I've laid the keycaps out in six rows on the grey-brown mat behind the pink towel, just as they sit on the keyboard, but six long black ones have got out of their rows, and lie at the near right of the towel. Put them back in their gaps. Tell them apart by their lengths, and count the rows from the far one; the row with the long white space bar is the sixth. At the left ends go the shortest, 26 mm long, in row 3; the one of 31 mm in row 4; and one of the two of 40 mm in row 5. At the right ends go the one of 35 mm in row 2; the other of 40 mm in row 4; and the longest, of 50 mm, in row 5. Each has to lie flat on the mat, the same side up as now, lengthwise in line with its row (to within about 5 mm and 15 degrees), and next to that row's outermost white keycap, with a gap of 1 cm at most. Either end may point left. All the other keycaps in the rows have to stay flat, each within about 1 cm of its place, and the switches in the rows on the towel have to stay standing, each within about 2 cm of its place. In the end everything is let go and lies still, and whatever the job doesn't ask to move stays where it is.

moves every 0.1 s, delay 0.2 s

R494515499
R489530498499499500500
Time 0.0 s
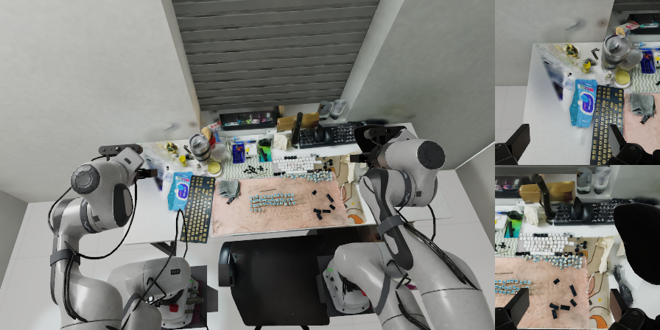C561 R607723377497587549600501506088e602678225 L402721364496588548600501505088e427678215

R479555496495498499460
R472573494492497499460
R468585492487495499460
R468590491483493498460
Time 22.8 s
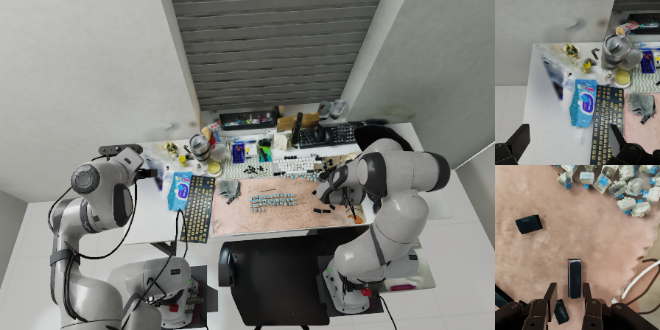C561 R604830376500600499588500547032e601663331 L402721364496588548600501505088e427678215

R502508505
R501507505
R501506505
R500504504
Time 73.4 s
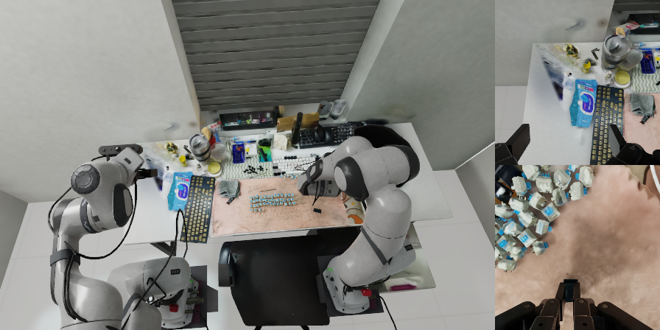C561 R585832388500600500568500427012e586667334 L402721364496588548600501505088e427678215

R455466533499521500490
R442476542499525500490
R438489548499526499490
R440499552498527498490
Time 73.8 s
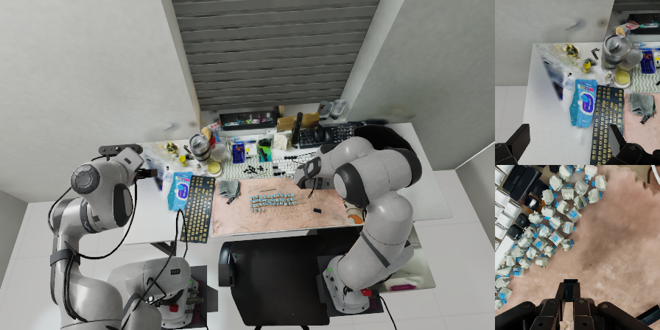C561 R577823395499600501558502418011e583664330 L402721364496588548600501505088e427678215

R443506555498527497490
R444510558498527497490
R444512559498527497490
R444512559498527497490
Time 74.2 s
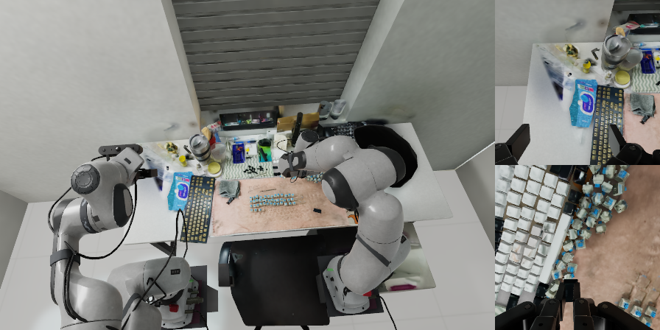C561 R557819410497600502535503406011e575668331 L402721364496588548600501505088e427678215

R452516551498524497490
R460520543498521497490
R475524530498514497490
R487526520498509497490
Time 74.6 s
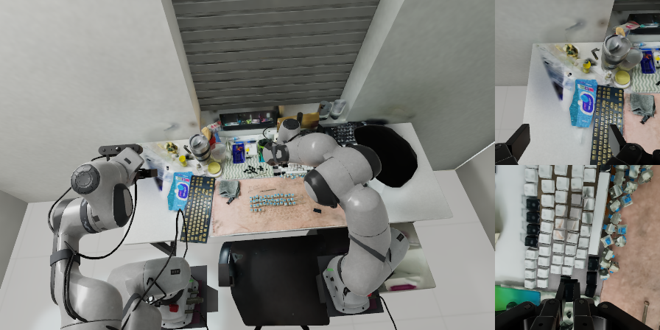C561 R539820426497600501509502400011e565678338 L402721364496588548600501505088e427678215

R496523512499506497490
R500519506499504497490
R501513503499503497490
R501509502499503498490
